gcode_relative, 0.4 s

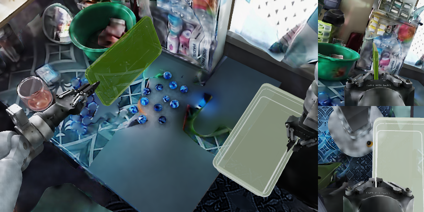R 341 -104 70, -14 9 -99, 55 84 0, 5. L 513 433 145, 79 -61 -12, -55 -78 31, 11. Camera 12 184 861, 51 8 -86, 4 -100 -6

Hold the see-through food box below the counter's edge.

T1 G91 G1 X-48.5 Y-22.2 Z-42.6 A-0.2 B0.2 C-2.0 S0.0
T2 G91 G1 X0.0 Y0.0 Z0.0 A0.0 B0.0 C0.0 S0.0
